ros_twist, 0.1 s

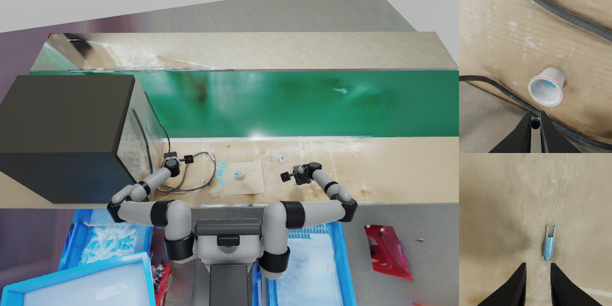R 404 -370 42, -2 -1 -100, 98 18 -2, 19. L 481 303 88, 34 18 -92, -91 -19 -37, 7. Camera -193 -5 1337, 51 0 -86, 0 -100 0

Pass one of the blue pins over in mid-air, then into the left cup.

right_twist: {linear: {x: 0.000, y: 0.000, z: 0.000}, angular: {x: 0.00, y: 0.00, z: 0.00}}
right_gripper: {position: 0.019}
left_twist: {linear: {x: -0.004, y: -0.001, z: 0.002}, angular: {x: 0.00, y: 0.00, z: 0.00}}
left_gripper: {position: 0.000}
